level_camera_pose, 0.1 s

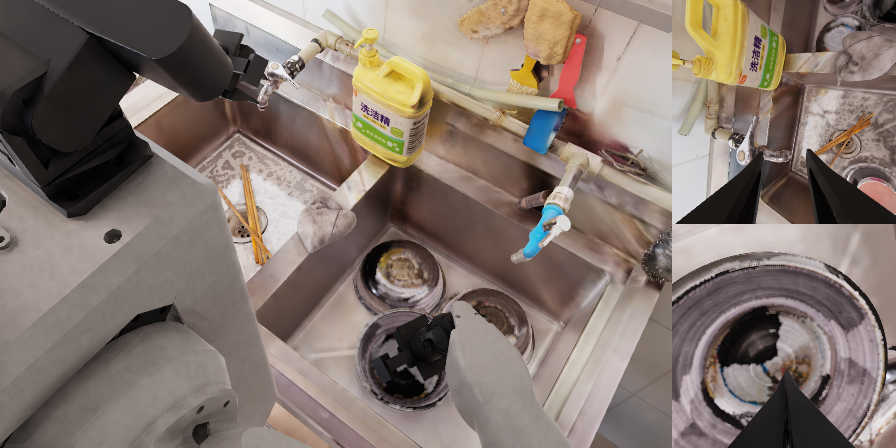R 135 986 364, -30 95 12, -45 -25 86, 0. L -129 593 675, 57 78 26, -38 53 -76, 39. Camera 1041, 0 83 56, 100 0 0
R534746341470595512455475586000 L468648419557578526462553424039

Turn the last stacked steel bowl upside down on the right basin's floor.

R533746341470595511454476586000 L468648419557578526462553424040
